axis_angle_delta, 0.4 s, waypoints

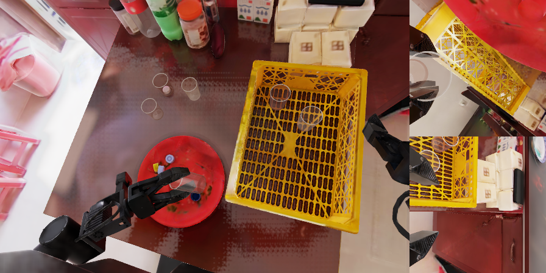R 418 -443 241, 79 0 -62, 0 -100 0, 70. L 213 -19 154, 61 -77 -17, 54 25 80, 47. Camera 189 -183 722, 25 25 -94, 23 -95 -19

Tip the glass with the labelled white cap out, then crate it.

right position: 0.0 0.0 0.0; rotation: 0.14 -0.93 0.34 0.3; gripper: 7.0
left position: 5.2 -7.3 3.6; rotation: 0.73 -0.61 -0.31 37.2; gripper: 2.4
